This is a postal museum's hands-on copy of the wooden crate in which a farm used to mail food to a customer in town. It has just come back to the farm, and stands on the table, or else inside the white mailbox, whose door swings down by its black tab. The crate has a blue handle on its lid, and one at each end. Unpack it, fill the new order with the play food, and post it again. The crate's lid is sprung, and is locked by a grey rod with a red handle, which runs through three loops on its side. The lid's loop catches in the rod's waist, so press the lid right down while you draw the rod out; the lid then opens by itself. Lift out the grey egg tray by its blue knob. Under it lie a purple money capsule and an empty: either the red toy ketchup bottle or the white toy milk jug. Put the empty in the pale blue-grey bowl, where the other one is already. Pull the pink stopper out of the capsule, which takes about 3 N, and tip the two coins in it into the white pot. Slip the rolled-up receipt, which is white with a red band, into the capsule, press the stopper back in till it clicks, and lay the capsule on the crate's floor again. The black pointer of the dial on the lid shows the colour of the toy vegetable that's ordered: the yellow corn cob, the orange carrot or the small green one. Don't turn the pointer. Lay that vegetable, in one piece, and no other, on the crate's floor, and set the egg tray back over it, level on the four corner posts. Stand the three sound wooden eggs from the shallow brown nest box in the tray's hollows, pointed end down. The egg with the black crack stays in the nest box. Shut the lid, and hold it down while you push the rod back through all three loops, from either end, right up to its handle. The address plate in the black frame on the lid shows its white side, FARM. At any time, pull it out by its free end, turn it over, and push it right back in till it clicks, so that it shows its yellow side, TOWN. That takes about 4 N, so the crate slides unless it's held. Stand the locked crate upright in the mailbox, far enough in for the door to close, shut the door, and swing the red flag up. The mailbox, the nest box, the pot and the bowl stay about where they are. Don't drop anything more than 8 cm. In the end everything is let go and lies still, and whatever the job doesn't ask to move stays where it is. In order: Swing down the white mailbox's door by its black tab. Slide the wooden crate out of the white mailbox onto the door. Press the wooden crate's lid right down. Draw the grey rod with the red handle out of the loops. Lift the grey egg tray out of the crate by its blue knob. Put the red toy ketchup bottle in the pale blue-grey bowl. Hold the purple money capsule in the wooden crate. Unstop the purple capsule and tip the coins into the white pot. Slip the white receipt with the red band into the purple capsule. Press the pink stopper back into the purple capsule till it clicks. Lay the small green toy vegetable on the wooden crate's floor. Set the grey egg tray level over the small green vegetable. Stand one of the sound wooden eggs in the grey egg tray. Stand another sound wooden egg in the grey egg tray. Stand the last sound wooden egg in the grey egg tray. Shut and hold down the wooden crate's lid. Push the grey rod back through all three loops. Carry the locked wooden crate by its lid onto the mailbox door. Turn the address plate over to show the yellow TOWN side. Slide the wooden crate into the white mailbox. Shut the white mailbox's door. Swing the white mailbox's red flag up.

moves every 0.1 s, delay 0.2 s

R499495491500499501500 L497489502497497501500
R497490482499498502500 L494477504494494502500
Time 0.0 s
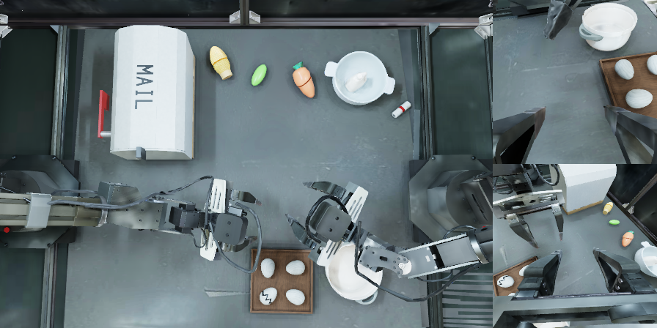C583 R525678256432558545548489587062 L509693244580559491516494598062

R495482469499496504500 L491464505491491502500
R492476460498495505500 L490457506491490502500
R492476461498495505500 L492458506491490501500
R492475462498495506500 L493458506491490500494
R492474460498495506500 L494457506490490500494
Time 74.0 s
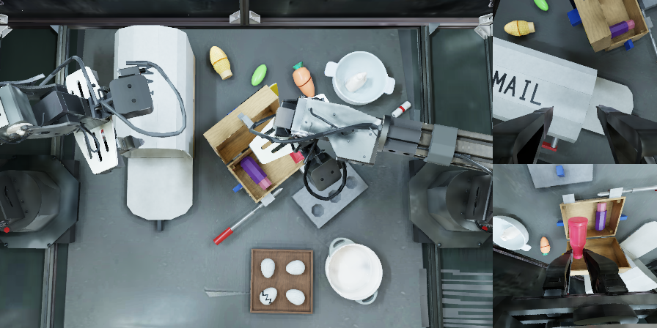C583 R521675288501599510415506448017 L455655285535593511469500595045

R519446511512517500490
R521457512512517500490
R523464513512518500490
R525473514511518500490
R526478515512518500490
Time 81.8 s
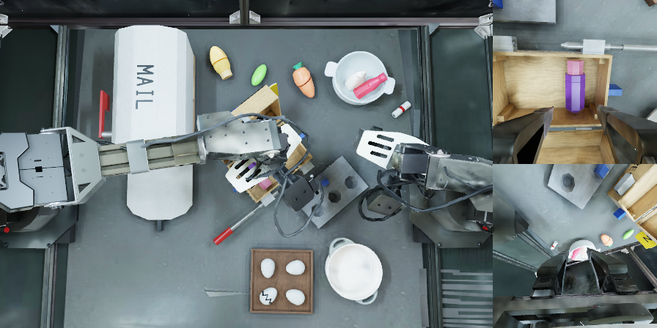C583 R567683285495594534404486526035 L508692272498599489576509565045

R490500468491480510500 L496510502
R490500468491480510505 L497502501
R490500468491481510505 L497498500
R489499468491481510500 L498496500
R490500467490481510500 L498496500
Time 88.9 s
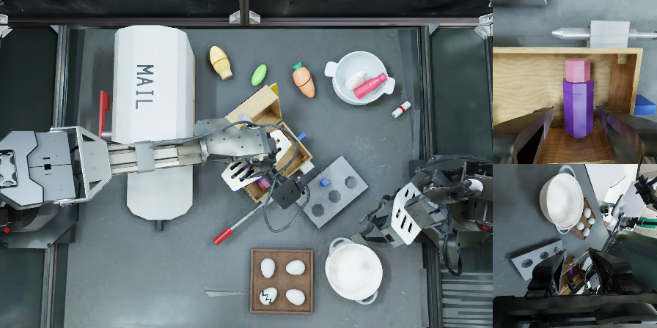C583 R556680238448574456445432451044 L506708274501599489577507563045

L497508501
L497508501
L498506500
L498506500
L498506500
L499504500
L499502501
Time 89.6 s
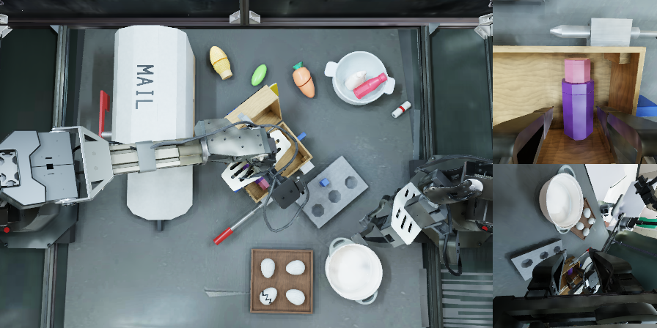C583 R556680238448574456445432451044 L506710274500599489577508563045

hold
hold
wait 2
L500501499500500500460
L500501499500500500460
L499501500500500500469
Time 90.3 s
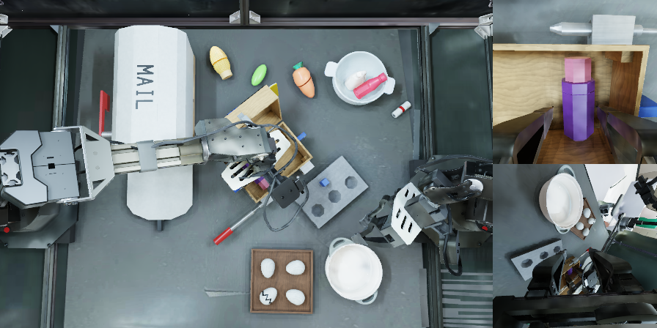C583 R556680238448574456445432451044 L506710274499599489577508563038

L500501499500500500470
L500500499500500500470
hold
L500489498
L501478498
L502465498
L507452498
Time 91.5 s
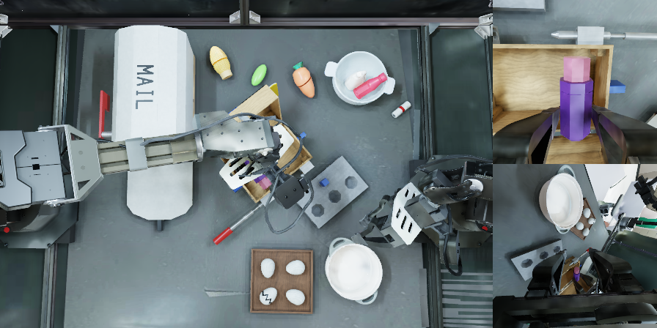C583 R556680238448574456445432451044 L505695274497599488577510563030

L511452487507497485490
L513462483509497481490
L511474481510496479490
R492494503500502500500 L510484482510495479490
R483488506501504500500 L510486483510496478490
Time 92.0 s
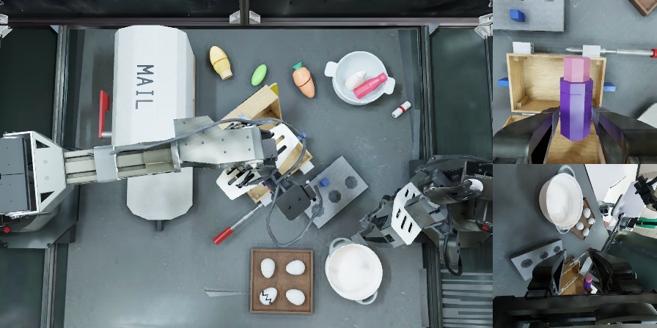C583 R556680238448574456445432451044 L509679270512599496575494566030

R474482508501505499500 L509489484510496479490
R470479508501506499500 L509490484509497480490
R474483507501505499500 L507492487507498485490
R475483506502504499500 L508491487507497484490
R474482507502505499500 L509492487509496482490
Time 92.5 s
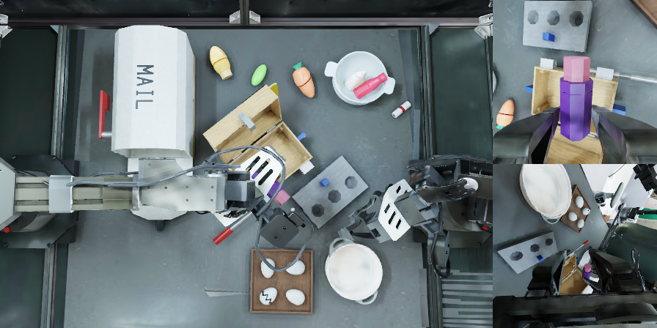C583 R547673241445574461441432456044 L512678264538592511564465569030

R482487505502503500500 L508491488507499485490
R485490504501502500500 L508493485507500485490
R484490504501503499500 L508494486508497482490
R482491503501503499500 L509496483509498482490
R483494502 L509497480509501485490
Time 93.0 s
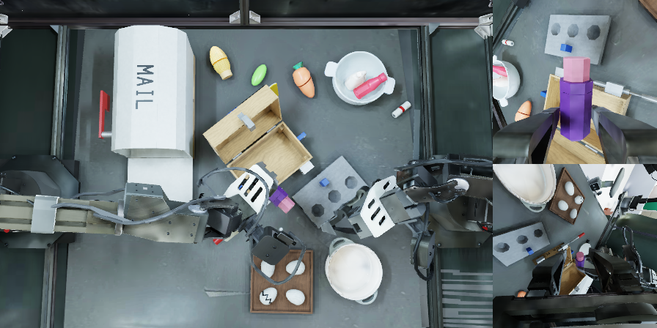C583 R538666245443575466437434460044 L514678261557578526546443568030

R486496501501501500500 L507497485507501489490
R489500500 L505498491505501493490
R490502500 L504500494503501496490
R491503499 L503501495502501497490
R492503498 L503501494
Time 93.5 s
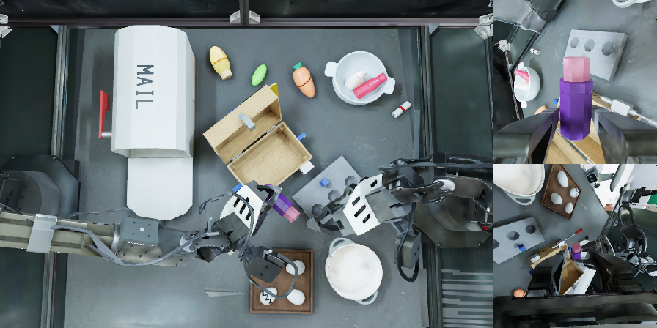C583 R533665245443576468435435461044 L516677257567566534536431563030

R493501498 L502501493
R493502498 L502501493
R493502499 L502501494
R495501498 L501501494
R497499498 L501500495
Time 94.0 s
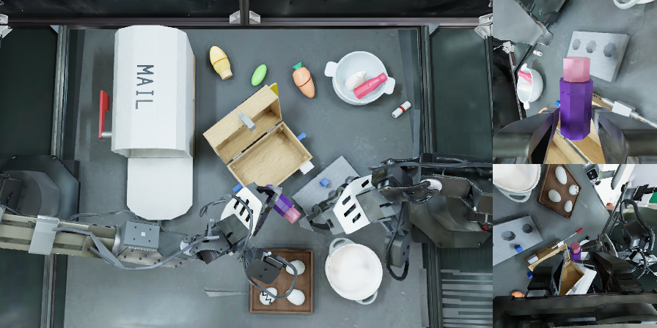C583 R530667246444576468434435462044 L517677257568564535535430562030

R498498498 L501500495
R499498498 L501500495
R499498498 L501500495
R499498498 L501500495
R499498498 L501500496
R499498498 L501501497
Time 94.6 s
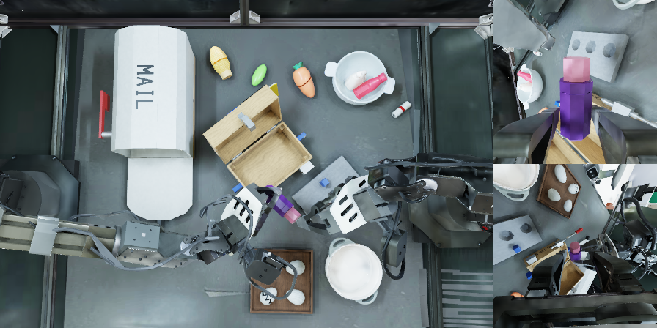C583 R529668246443576468434435462044 L517677256569564534535430562030

R499498498
R499498499
hold
hold
hold
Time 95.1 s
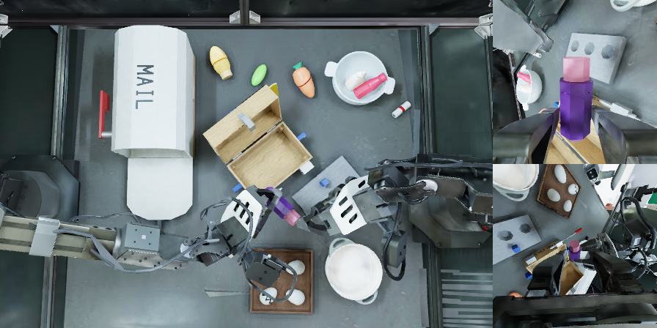C583 R529667245443576468435435461044 L517677256569564534535430562030

R496506499
R492511498501500501500
R494511498
R495511498
R497512499
R498513499
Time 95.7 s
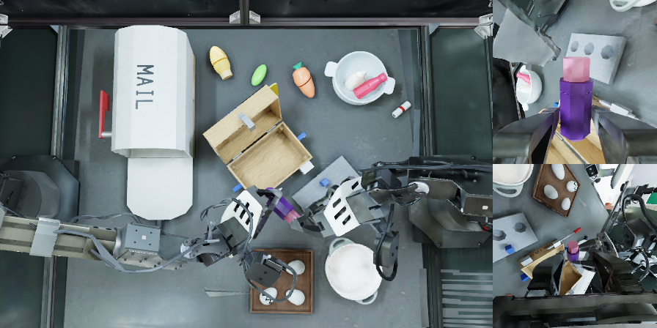C583 R526669245442575468437434460044 L517678255569564534535430562030

R498512499500500500500
R500511498
R501512498
R501513498
R501511499
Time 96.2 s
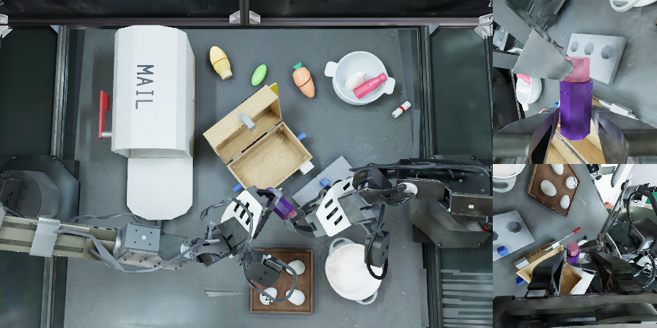C583 R523672245441574469438433460044 L517678255569564534535430562030

R503509499
R504507499
R505506499
R505506499
R505506499
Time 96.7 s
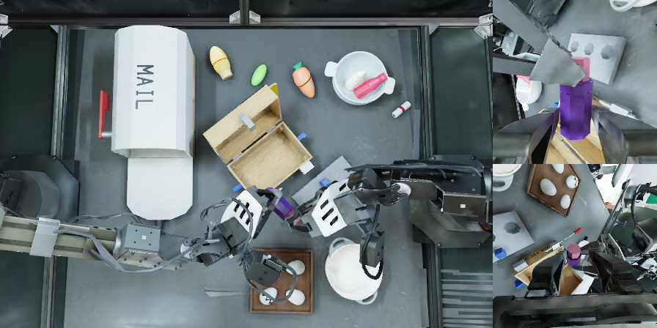C583 R522674245441574468437433460044 L517678255569564534535430562030

R505506500
R505506500
R504504500
R503504500
R503504500
R503504500
R503503500
R503503500
R502502500
R502502500
R502502500
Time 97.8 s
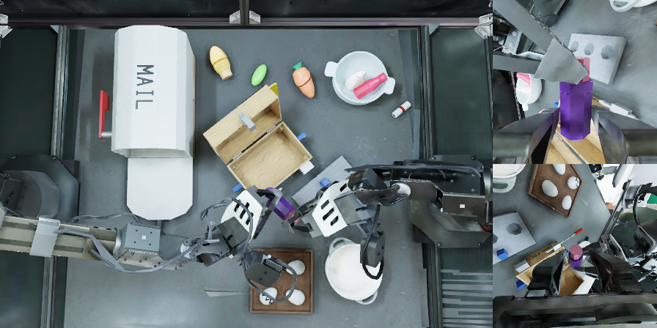C583 R523675244441575468437433460044 L517678255569564534535430562030

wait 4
R501500501501500500492
R501500501501500500492
R501500500500500500460
R501500500500501500464
R500499500500501500477
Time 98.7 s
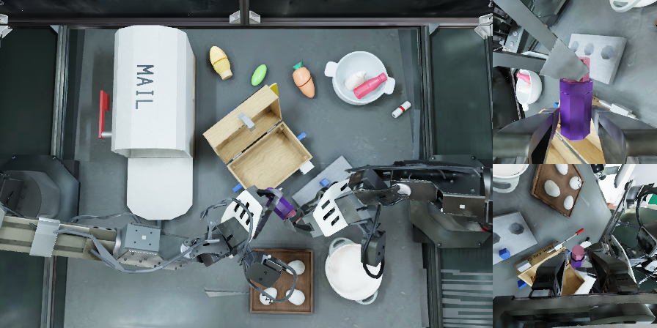C583 R523675245442575469437434459031 L517678255569564534535430562030

R500499500500500500477
R500500499500500500477
R504499496
R507497493
R510496490
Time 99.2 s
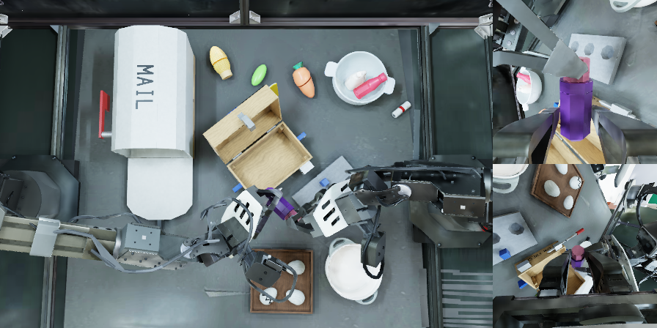C583 R524675245442575469437434460024 L517677255569564534535430562030

R512497488 L498501502
R517495486501500499490 L498501501
R522493485502501498490 L499502501
R530492486505501494490 L499502501
R536492489509501490490
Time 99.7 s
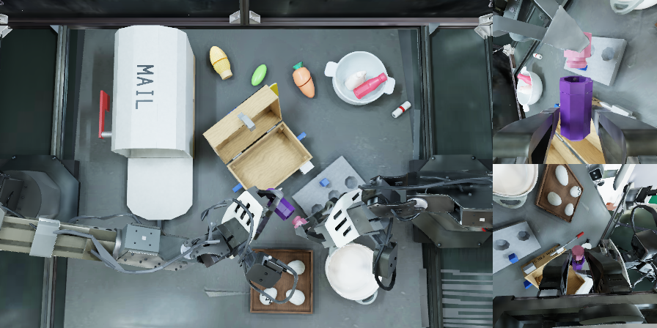C583 R529673240442576470435435461024 L517677255569564534534430562030

R529495494509500491490
R529494495510501491490 L503502497495498500490
R532492496511503489490 L506503493490496501490
R526489495510501491490 L508502493491496501490
R526488495510501491490 L511503491488495501490
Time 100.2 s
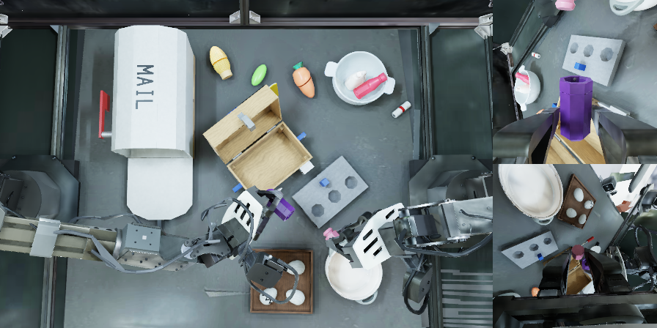C583 R545672235455587481423451458024 L518678254568566532533433567030

R530488496511503490490 L512503490485494501490
R525489495509502492490 L511503492487495501490
R527488495509501491490 L512503492487495501490
R531487495510503490490 L513502491485494501490
R526488494509502491490 L511501493487495501490
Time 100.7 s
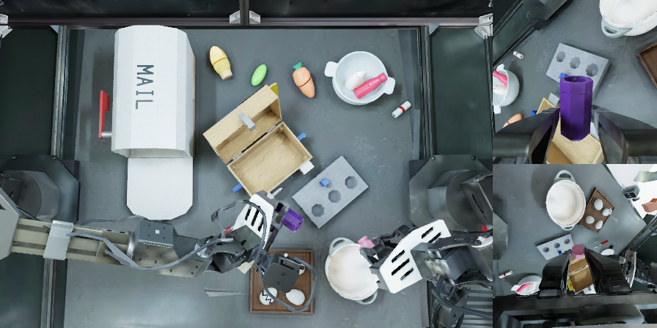C583 R558670232468595493416468455024 L522679248565572524529447579030

R527488493509502491490 L512502492485494501490
R531488494510503489490 L515503489482493502490
R522492495508501492490 L512501493487495501490
R517493495506501494490 L512500493487495501490
R516493496506503494490 L515501490484494501490
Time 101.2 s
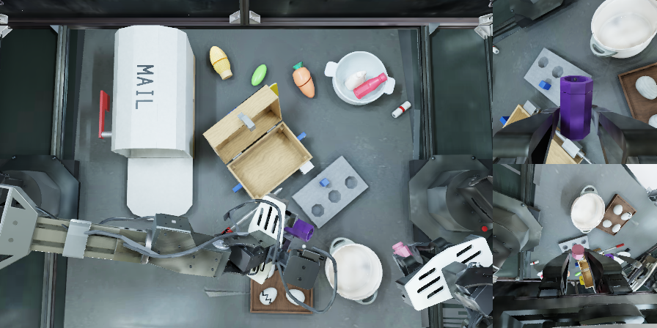C583 R572666230484599507411489456024 L526680243562578512523468592030

R514493495506502495490 L517501488480492501490
R510494496504501496490 L518501487479492501490
R504495497 L519500486479492501490
R500496497 L518500486480492501490
R498497497 L518500486479492500490
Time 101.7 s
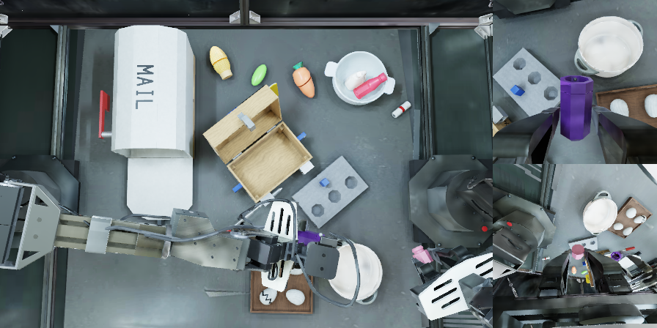C583 R579665229493599514409500459024 L533682235559581495512498599030

R497497498 L519499486479492500490
R497497498 L520499487479492500490
R497497498 L519498487479492500490
R497497498 L519498487479492501490
R497497498 L519498487479492500490
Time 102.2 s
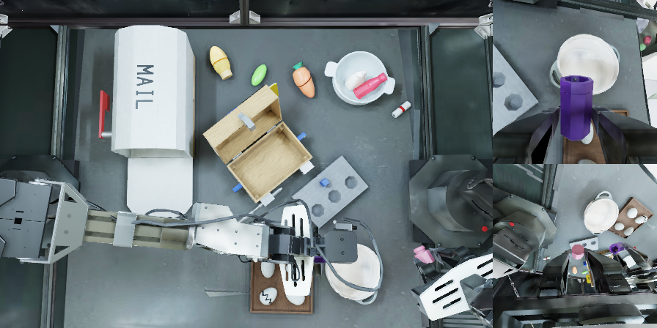C583 R580665229493599514409500459024 L540684227558578477500529596030

R497497498 L519498487479492500490
R497497498 L520497487479491500490
R497497498 L521496487479491500490
R498498498 L520496487478491500490
L520496488478491500490
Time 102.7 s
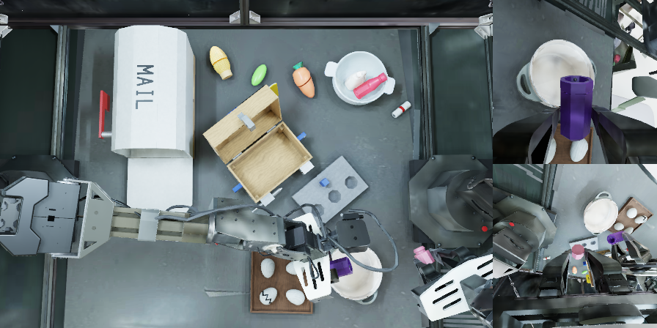C583 R579665229493599514409500459024 L546685220560571462489555583030

L520496489479491500490
L520496489480491500490
L518497490481492500490
L514495494486494499490
L510499498493496498490
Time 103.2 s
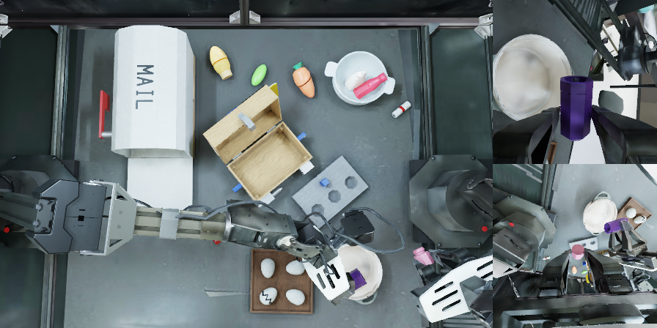C583 R579664228493599514409500459024 L553687212563558449478577560030

L507501501497498497490
L505502502498499498490
L504503503
L504502504
L504501503
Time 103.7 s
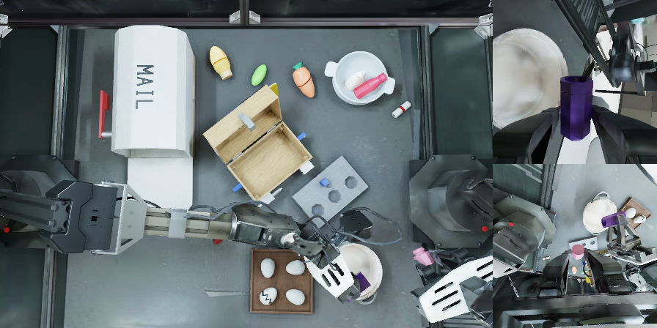C583 R579664228493599514409499459024 L555690210565553446474583550030

L504500504500499497490
L503499504
L503498505
L501500505
L501499504
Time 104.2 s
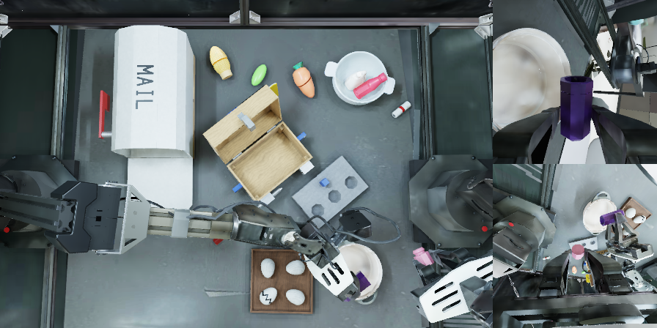C583 R579664228493599514409499459024 L556691210566552446475584549030

L501498504
L501498504
L501498504
L501498504
L500498504
L500498503
L500498502
L501497502
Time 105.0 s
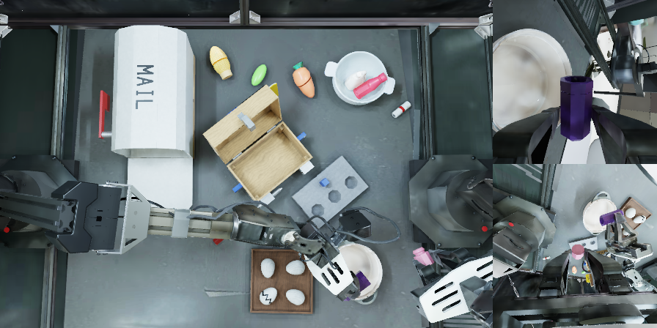C583 R579664228493599514409499459024 L556691210566552446475583549030

L501497502
L501497502
L501497502
L501497502
L501497502
L501497502
L500498501
L500498500
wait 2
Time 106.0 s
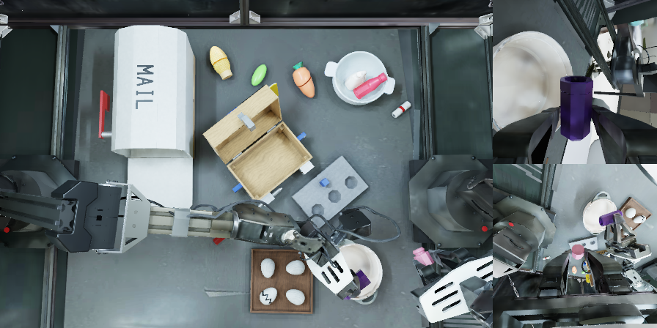C583 R579664228493599514409499459024 L557691211566552446475583549030

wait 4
L500499499496497503490
L501499501492494506490
L502499502488492509490
L503500502487490510490
L504500503486490511490
L504502501487490511490
L504505501487490511490
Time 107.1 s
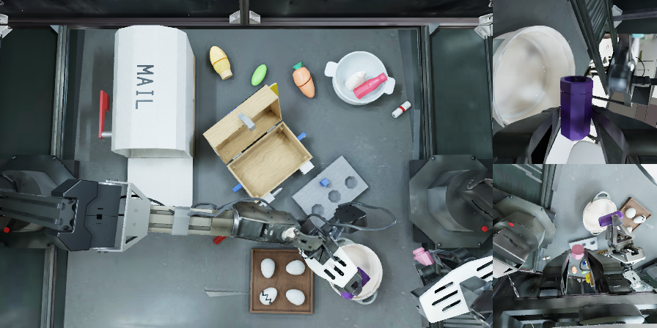C583 R579664228493599514409499459024 L557691211566552446461586533030

L504506502487490511490
L504505501486490511490
L504506501486490511490
L504506501486490511490
L504506501487489511490
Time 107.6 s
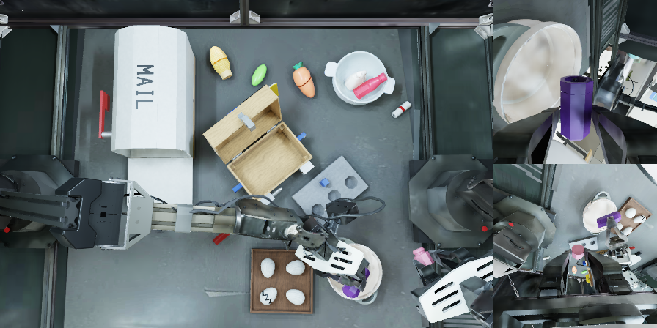C583 R579664228493599514409499459024 L558691212566552446443582508030

L505505501487489511490
L505505500486490511490
L505505500486490511490
L505506499486490512490
L505506499487490511490
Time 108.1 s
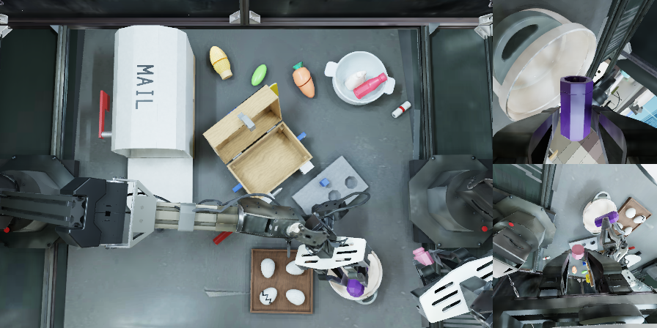C583 R579664228493599514409499459024 L560691213566551446430568479030

L504506500487490511490
L505506501486489511490
L505505501486489511490
L506505501486489511490
L507505502486490511490
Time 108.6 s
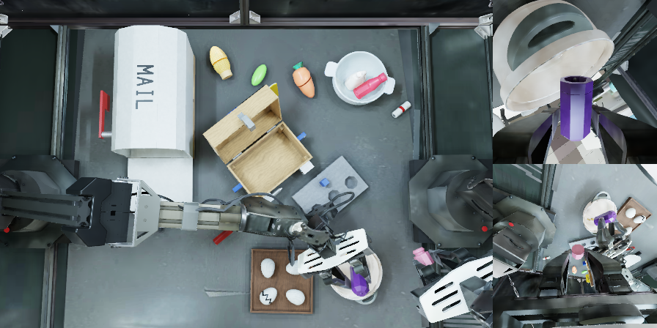C583 R579664228493599514409499459024 L561691213566551446425551457030

L507505503487490512490
L506506502487490512490
L506504503486489511490
L506505502486490511490
L506505502487490511490
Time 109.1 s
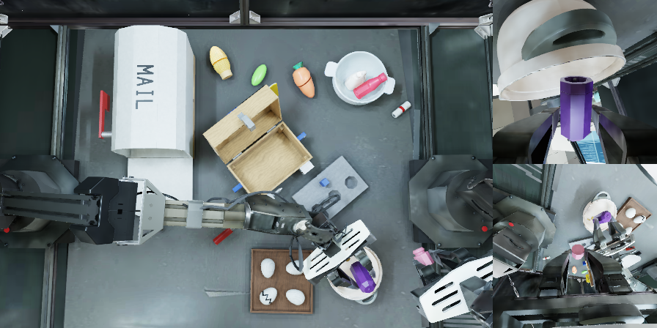C583 R579664228493599514409499459024 L564692214566552446427526437030

L505505502488491510490
L504504501491494507490
L503505500494496505490
L502504500496497503490
L501504500498498502490
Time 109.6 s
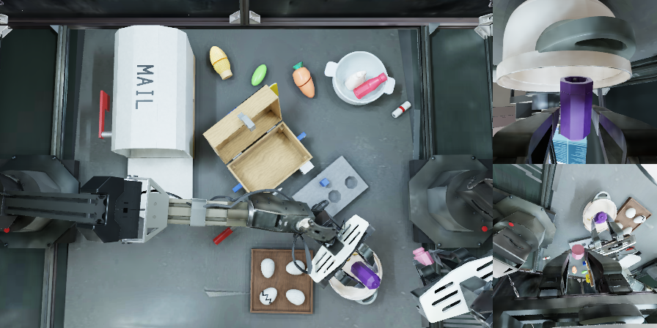C583 R579664228493599514409499459024 L566692215566552445434505425030

L501505499
L501505499
L501504499
L501504499
L501504499
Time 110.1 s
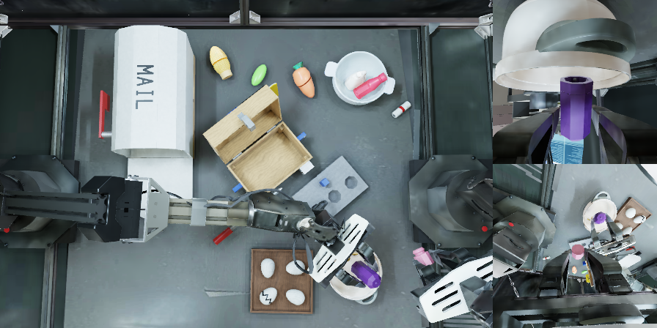C583 R579664228493599514409499459024 L566692216566552446435504424030

L501504499
L500494499
L499483500
L498476500
L498467501
L495467502502502496490
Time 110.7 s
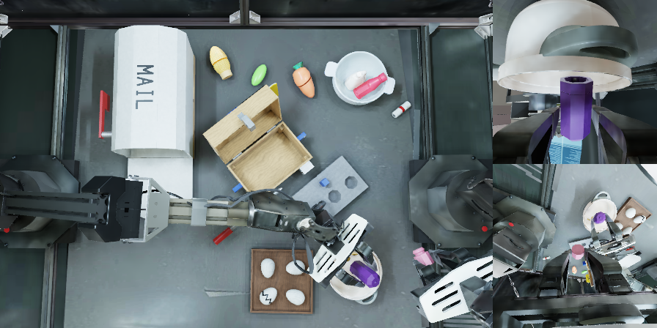C583 R579664228493599514409499459024 L565692216565553446436501424030

L493470504504504495490
L488478508507506493490
L486486508508507493490
L487489508507505494490
L489491506505504495490
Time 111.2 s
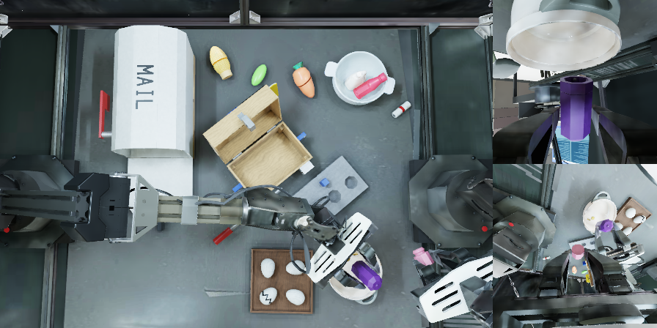C583 R579664228493599514409499459024 L563683217565552446432510428030

L490491505505504495490
L491492504504504495490
L491491504504503495490
L493494504503502497490
L494493503503502497490
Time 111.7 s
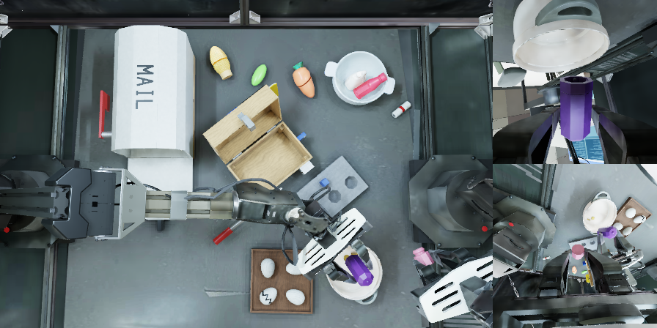C583 R579664228493599514409499459024 L558682220566552445428522434030

L494493503503503497490
L495494502502502498490
L497495501
L498496501
L498495500
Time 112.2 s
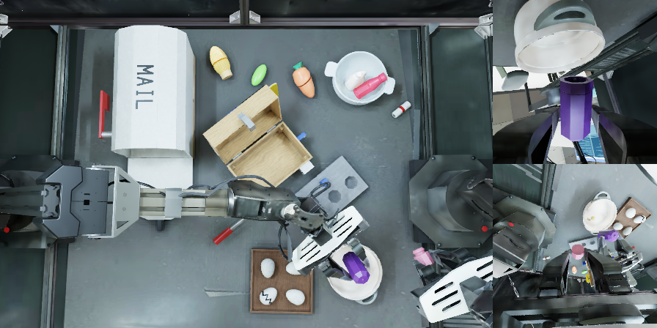C583 R579664228493599514409499459024 L557681221566552446427526437030

L498495500
L498495500
L498495500
L498497500
hold
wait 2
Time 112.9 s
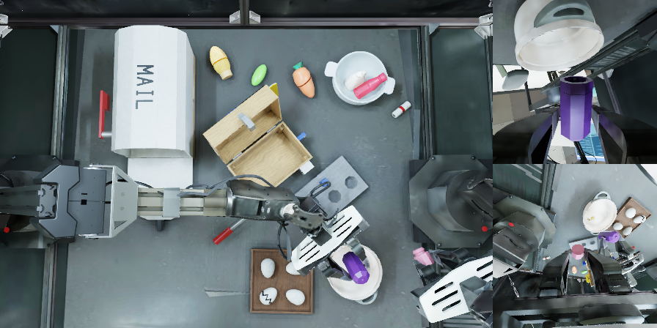C583 R579664228493599514409499459024 L556680221566552445427527437030

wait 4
R500506510501505500490 L497500501506500497490
R500513521502511499490 L495501502512501494490
R500520531504517499490 L493500503517501492490
R500523537505520499490 L492501500518502492490
R501517527504515500490 L493501495513502494490
R501517528504515500490 L493501495514503494490
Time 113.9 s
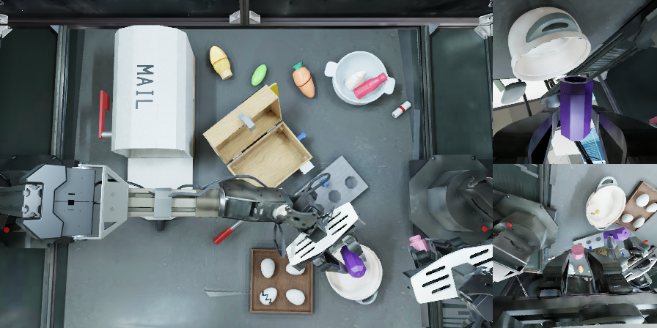C583 R579669236496598518403501474024 L554680224570555455430543443030

R502521531504517499490 L492503498517503493490
R502517527503514499490 L494503499513503495490
R502518528503515499490 L494503498514503494490
R502521531504517499490 L493503499516503493490
R502517526504515499490 L494502497513503494490
